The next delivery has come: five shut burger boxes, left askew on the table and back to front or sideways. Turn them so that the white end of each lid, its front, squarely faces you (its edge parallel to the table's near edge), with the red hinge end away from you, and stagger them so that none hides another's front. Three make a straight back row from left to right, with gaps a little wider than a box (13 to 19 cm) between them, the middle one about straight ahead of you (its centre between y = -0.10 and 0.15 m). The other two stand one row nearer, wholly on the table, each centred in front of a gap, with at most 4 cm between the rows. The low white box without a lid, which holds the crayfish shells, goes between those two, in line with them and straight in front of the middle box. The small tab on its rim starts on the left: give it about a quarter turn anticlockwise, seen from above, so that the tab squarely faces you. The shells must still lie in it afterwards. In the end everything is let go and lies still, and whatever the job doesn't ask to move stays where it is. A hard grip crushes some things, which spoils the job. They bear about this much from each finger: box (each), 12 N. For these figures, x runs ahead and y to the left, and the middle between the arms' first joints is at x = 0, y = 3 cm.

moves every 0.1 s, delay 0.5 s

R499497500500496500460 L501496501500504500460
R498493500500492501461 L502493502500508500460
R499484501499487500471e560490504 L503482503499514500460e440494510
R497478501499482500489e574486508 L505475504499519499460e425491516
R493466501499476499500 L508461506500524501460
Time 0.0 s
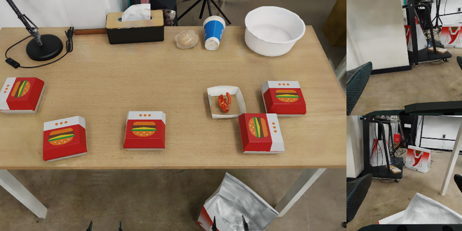C554 R550756324499501600600491501100e556755158 L438758320501502600600507499099e435754154

R494460501498474500500 L508456507498527501462
R494444503499475499500 L508442508499526501477
R493438504498476499500 L509436509499524502491
R491432504498480499500 L510432509499520502500
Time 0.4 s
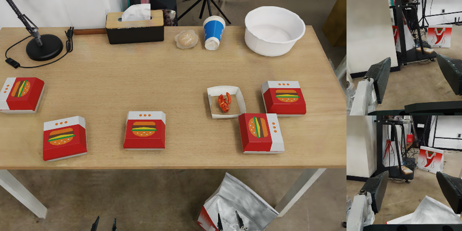C554 R548752324483502598598494517062e570753161 L440754321517504599598504483051e421753157

R492431505498484498500 L509430510499516502500
R488430504499487498500 L511430508499513502500
R488430504500489498500 L510430507499510502500e453454555
R489430503499492497500e546447544 L510431507499507502500e453438548
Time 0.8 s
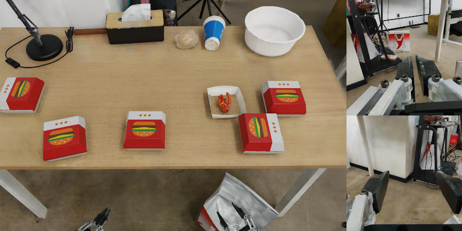C554 R543734324446506584584498554061e596747173 L445735323554507584584501446004e393749172

R494430505498496497500e545431537 L509435510498505504500
R499434509497501494500 L508435514496499506500
R506434515497506492500 L504434519495492508500
R510438527497513489500 L506443529495486510500e503285472
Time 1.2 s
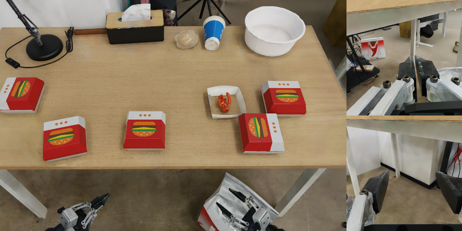C554 R537706325428510568569500573061e615739196 L451706326572510569569499428002e373741197

R513446538496518488500 L501448543492478510500e533278469
R512468551495520490500 L503456558491473509500e552268474
R522481566496525490500e472368501 L502459573490466511500e569250478
R518492567497523491500e456374505 L499470577490464514500e580243475
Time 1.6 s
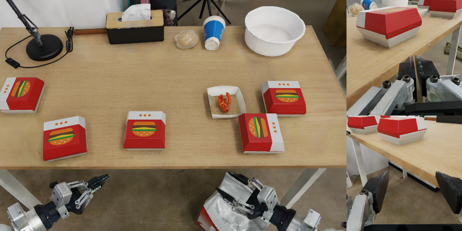C554 R534679327426518565566501575061e630713212 L456679330574518565566498425002e357713215

R526504567495526491500e448401520 L498482575490464516500e589238468
R519506559495521493500 L492490564492467517500e590247453
R511506550496517495500 L483495552495471516500e589264438
R510505540497514496500 L473496538497476514500e583292425
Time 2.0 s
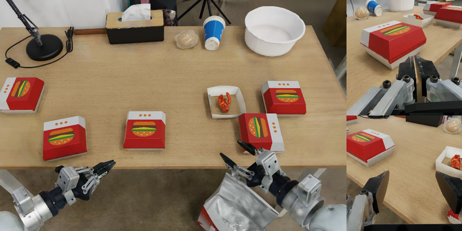C554 R537660345447530579582495557061e631672221 L461669337570520569571495430002e355695224

R506506532497510496500 L464496529499480511500e575323420
R506505522498507498500 L453492525501482508500e566358421
R503503515499505499500 L440485524503482506500e553397428
R502501508 L439479521505483503500e535439443
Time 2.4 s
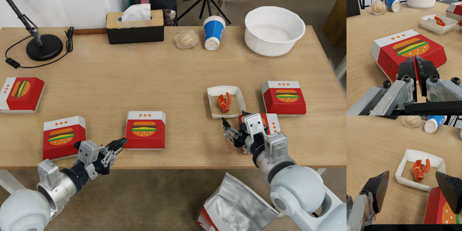C554 R544660370479539590595487528061e613634228 L468666351557530577582492443002e360675239

R499500503 L461482511504490501500e515477470
L490496501
hold
hold
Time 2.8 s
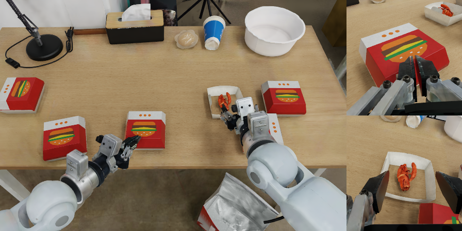C554 R546663382493543590597484515061e601625238 L473670356548539579586497449002e371641234

hold
hold
L498509502499500501500
L497517504498500502500
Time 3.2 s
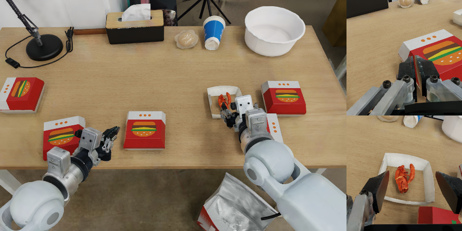C554 R546663383495543590598483514061e600624239 L460665360538536585592500460002e379628222

L499525503495500502500
L502528501494500502500
L505522500496500502500
L507516500e501502511
L514509494499503501500e497505508
L519505489499506500500
L525501485500510500500
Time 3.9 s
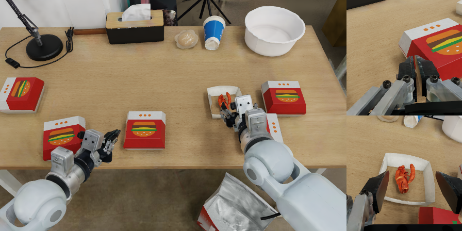C554 R546663383495543590598483514061e600624239 L460672361537541584592500460002e380627224

Re496496497 L529502482500513500500
Re496495497 L532502485499513500500
R502499499 L534501490499513500500
L534500496500513500500e502505522
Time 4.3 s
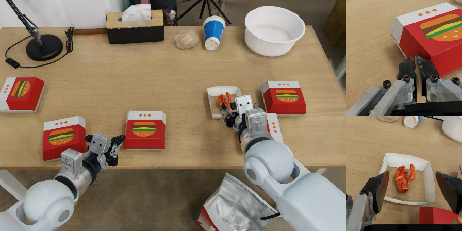C554 R546663383495543590598483514061e600624239 L464677360538544581591500458002e380628227

L533500501501513500500e503507526
L533500506500513499500
L532499510500513500500
L529498516500513500500
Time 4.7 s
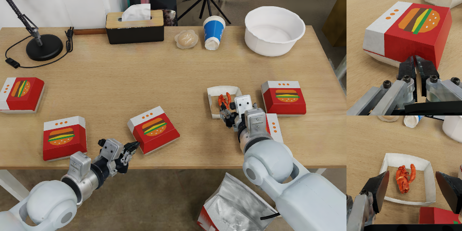C554 R546663383495543590598483514061e599623239 L476677354552544573581500442002e380629229

L528498521500513499500
L524498526501511499500e518510539
L521498529501511500500e519512539
L514498530500497499500
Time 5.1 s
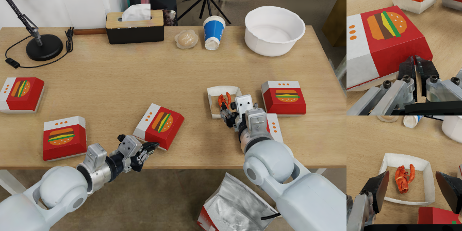C554 R546663383495543590598483514061e599623239 L491678354566544561568500427002e383630240

L507497532500483499500
L507500523500481501500
Re496496498 L507501521500481501500
Re496496498 L503501522500480500500e516497509
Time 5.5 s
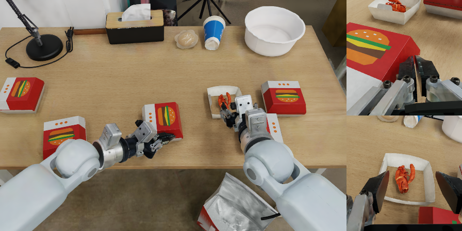C554 R546663383495543590598483514061e599623239 L503678361577545546552500414002e391630253

L501501523501480500500e518498512
L500501522500480500500
L499502522500480501500
L495499523501481501500
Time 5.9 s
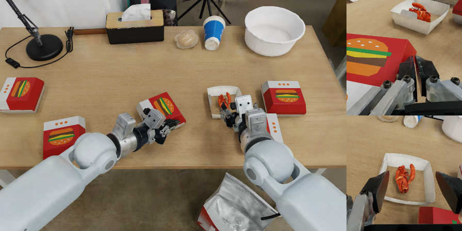C554 R546663383494543590598484514061e599623238 L505677374565544562570499428002e398629259

L494499522500482500500e517511521
L493499519500485499500e508517523
L496501514500489499500
L495500511500492500500
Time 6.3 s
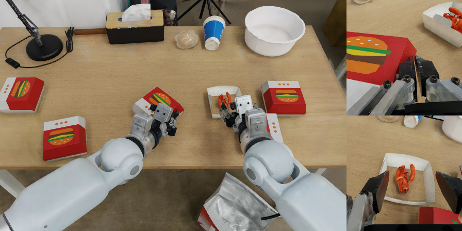C554 R546663383495543590598483514061e598622238 L504678384542544579588500453002e407627264

L494499508500494500500e498515514
R494499503 L499492505502497499500e492518514
R488499505500501499500 L508487500502500498500
R480500508500502498500 L503473493503501498540
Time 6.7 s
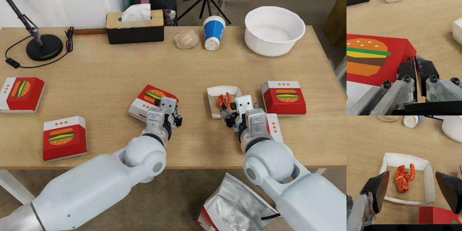C554 R546663383495543590598483514061e598622238 L501677392521544587597500476002e414629271

R473501509499502498500 L495463488504502499540e479503494
R475504508 L473470481504507499540e450512486
R480505508500501498500 L459487474502512499540
R488507506 L455499475501511500532
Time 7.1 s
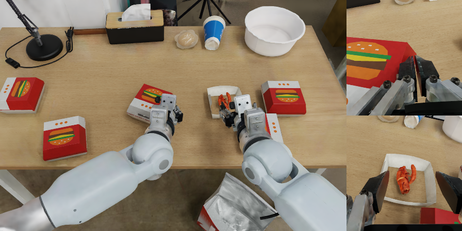C554 R545663383495543590598483513061e596621239 L500676395516543589598500482002e414633274

R490505503e500505512 L465503475501511500519
R497502502e507508509 L472509480500509500506e459523480
R497502501 L476510485500506500500e468522484
L488509488500504499500
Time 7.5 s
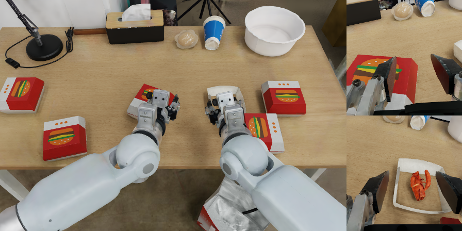C554 R535664386499544590598481511061e588618244 L494663389523538590597500475050e403635270

L492506492500503499500
L498504496
Re504504504 L498503499
Re504504503 L500502500
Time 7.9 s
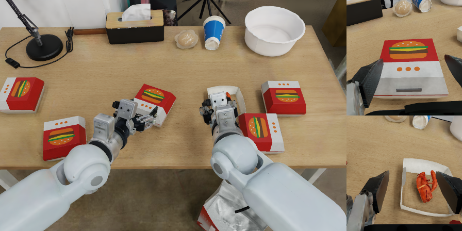C554 R533665387500544590597480510061e587619248 L478664381535536586593500462076e382643258

hold
hold
hold
hold
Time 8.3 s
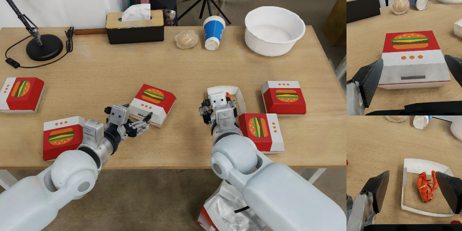C554 R532665387500544590597480510061e587619248 L476666378539536585591499459076e377647255

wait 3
L500509499499499501500
L499517499497499502500
L501524500495500503500
L501525502494500503500
L503519506496500502500
Re505505504 L504512509
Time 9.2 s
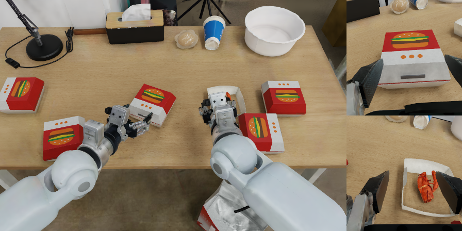C554 R532665387499544590597480510061e588620249 L475667378538536585591500459076e377647255

Re506506504 L508506514500497500500
L511502519500494500500
L515500524500492500500
L516498528500490499500
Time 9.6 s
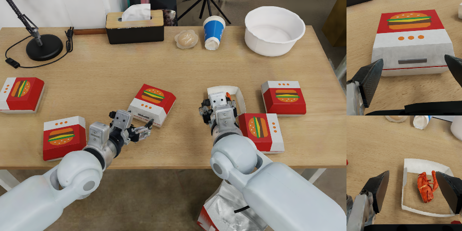C554 R532665387499544590597480510061e588620249 L476676378537543582591500459076e379647257

L517498530500490500500
L515497531500490500500
L513497532501490499500
L512497533501489499500
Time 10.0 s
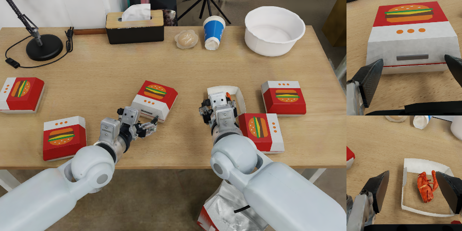C554 R532665387499544590597480510061e589621249 L479679385532544584593501464076e385645263

Re504505504 L510498533500489499500
Re504505504 L510496534500489499500e538512523
L506496530500490499500e532515521
L505499525500492499500
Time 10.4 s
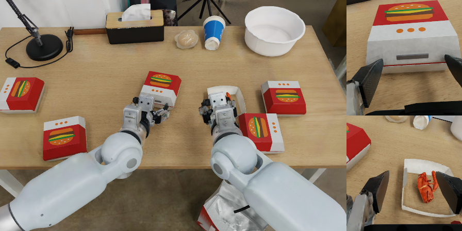C554 R532665387499544590597480510061e590621250 L486679397519545587598501478076e400642274

L501498518501494499500
L501498512500496499500
L499489505501498500500
L499481500503499500500e498503501
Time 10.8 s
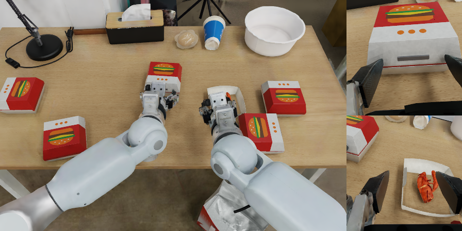C554 R532665387500544590597480510061e591622250 L490679410506544589600501493076e415644283

L494469488505498500460e488499497
L491466477504498499460
L477472465503495499460
L461480456502491499461
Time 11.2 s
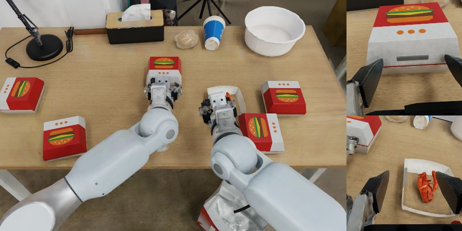C554 R532665387499544590597480510061e591622250 L492678416500544590600500499076e423647287

L457493452501491500472e460498483
L460497450501492501487e462500482
L461501450500492501500
Re503504503 L460499449501492500500
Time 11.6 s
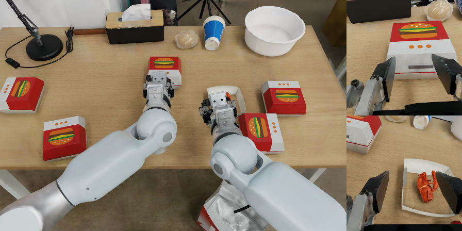C554 R532665387499544590597480510061e591622250 L486667410496539592600500504040e418645285

Re503504503 L460498451501492500500
L461499453501492501500
L467501459501493501500e479487470
L470505464501494500500e482486470
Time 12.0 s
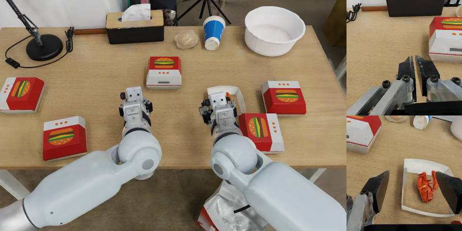C554 R532665387499544590597480510061e591623250 L466664391482538591598500520003e402643276

L474504471501495501500
L479506476500496501500
L487505484
L491502489501498500500e500485483
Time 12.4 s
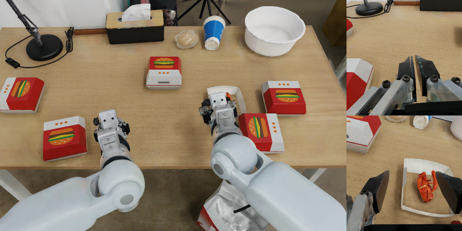C554 R532665387500544590597480510061e592623251 L449664371470537588594500533003e391642266

L496501494e504486488
L499497498
hold
hold
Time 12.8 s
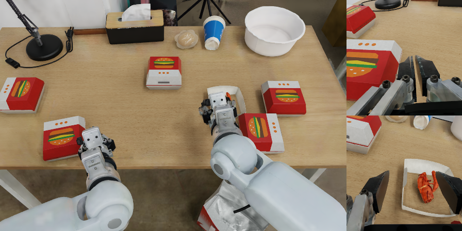C554 R532665387499544590597480510061e592623251 L439666360464537586592500539003e385638257

hold
R499501508499501500463 L498501500499496500500
R498502517499502500463 L496503501499492500500
R496505524499502500473 L494514502496493498500e517484499
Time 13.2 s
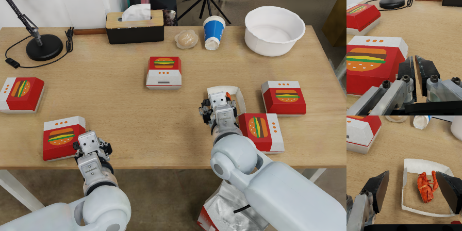C554 R532665387499544590597480510061e591623251 L437667358462536585591500541003e386635253

R496507527499501500491 L491522501494494497500e509492499
R497511527499501500500 L490519500496496498500
R498514526500502500500 L493516500497499499500
R498520519 L490511495
R500526512 L487506491e492497486
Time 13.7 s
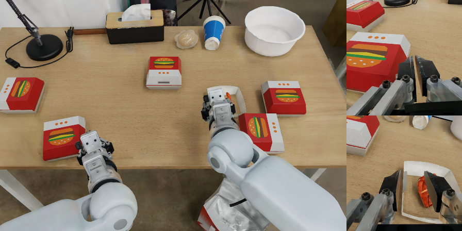C554 R532666392501545589598480509029e588623255 L437669358457538582589500546003e389632254

R503529505 L482502484e488496478
R503530501 L477500478500498500500
R503523499e507510507 L473501479
R504516499e506508505 L472501481500499500500
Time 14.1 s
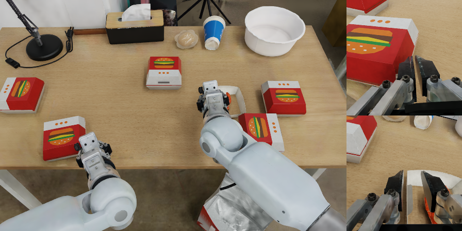C554 R530671402503545589598480507024e583625263 L433676358455544578587500550003e390631253

R500507500499500500482 L469501486500498500500
R499501500500500500482 L468501490e482508475
R499497500500500500489 L466501495500498500500e483508476
R500494500 L466500498
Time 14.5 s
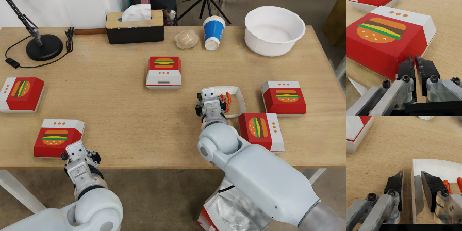C554 R530682404503545589598480507024e583628267 L425677352454544577586500551003e384632245

R500487500 L467500504500498500500
R499481500 L467500508
R498485501 L469500514
R498493501 L470500517500498500500e496503495
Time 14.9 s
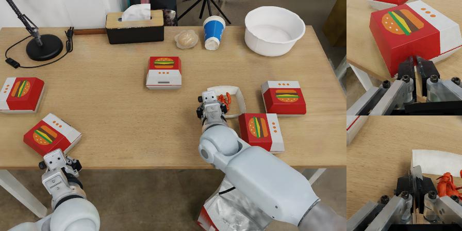C554 R531684404503546589598479507005e584630268 L413677346453544576585500552003e375637236

R499498500 L473500521e502497500
R499498500 L474499524500497500500
R499498500 L478499526500497500500
R499498500 L482500527
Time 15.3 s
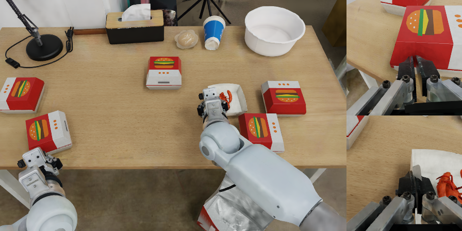C554 R531681404504546589598479507003e584629267 L399677348452544576584500554003e369642230

L488501522500498500500
L491501517
L496500514
L497500511
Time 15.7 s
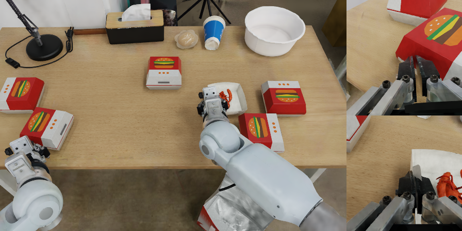C554 R531680404503546589598479507003e584629267 L389677357450544575583500556003e369643230

L499500506
L499499502
hold
hold
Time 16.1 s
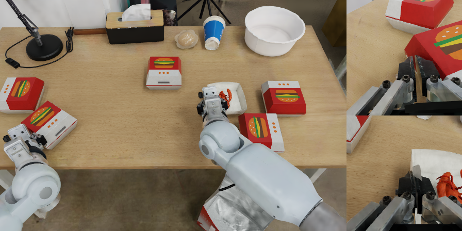C554 R531680404503546589598479507003e583629267 L384677365448544574582500557003e371641235

R500491500 L501499507500506500500
R501482500 L502499513500512500500
R501464500 L507500520500515499500
R500454500 L515500526500518499500
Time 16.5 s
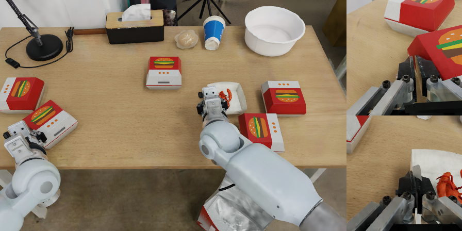C554 R531680404503546589598479507003e583628267 L383678367448544573582500557003e371642236

R485460496502491501500 L519501528500519500500e492515503
R472474492501482501500 L520501527500519500500e494514506
R470491487499478500500 L524501523499517499500
R469495487500477500500 L525500520499514499500
R471500486500477501500 L529499518500510500500
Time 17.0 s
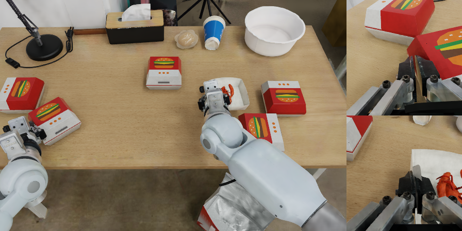C554 R531671404503547588597479507003e583627264 L387677374464544582592501540003e368645234

R471501486500477501500e507502495 L530500515500508500500
R473503487500478500500e502501499 L534500514500509500500
R478501489500479499500 L533500513500508500500
R478500490500478500500 L534501511500508500500
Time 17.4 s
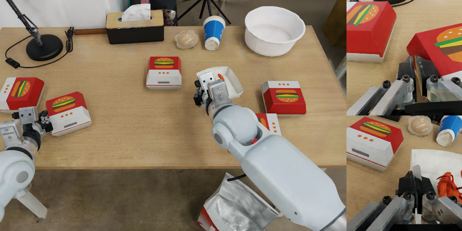C554 R520661400479546586592479533003e587626260 L397677385488544589599500514003e367649236

R479502491500478501500 L535500511500508500500
R479501491500478501500 L534500510500508500500
R479501492500478500500 L535500508500508500500
R480500493500478500500 L534500507500508499500
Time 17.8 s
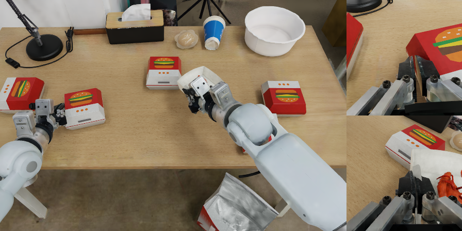C554 R506661392450546574575479563003e591628260 L410677392500544590600500500003e370646242

R481499494500478500500 L534499506500508500500
R483501496500478501500 L527500505500506500500
R483503497500478501500 L522500503500505500500
R488517500501483500500 L515500502500503500500
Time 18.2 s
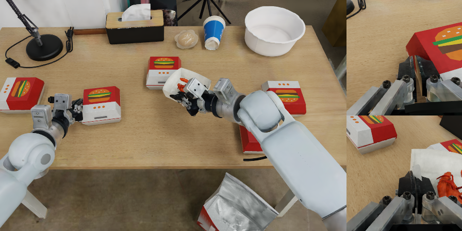C554 R496661386428546552548480585003e589632266 L425677396510544589599501488003e375644248

R490526502501487500500 L512500501
R496535501499493500500 L506492500502501499500
R499538503 L499483500503501499500
R502531500 L484473501504501499500
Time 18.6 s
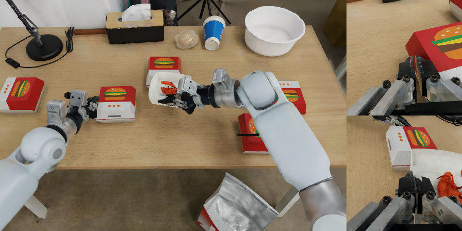C554 R487662380414546523515480597003e580638278 L437677399519544587598500478003e378643253

R501527499e512510501 L472466502505500498500
R500520499e510509501 L451472506504499498500
R499515499 L440482509
R499511499 L430492511501498499500
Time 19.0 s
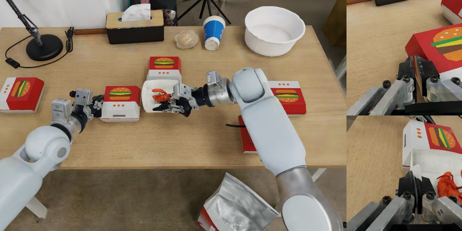C554 R483672380412546509500479598003e573646287 L440676399522543588597500476003e379642253

R500510499 L430495511502498499500
R501507500 L430498510
R501505500 L430500510502498499500
R501503500 L429500511502498499500
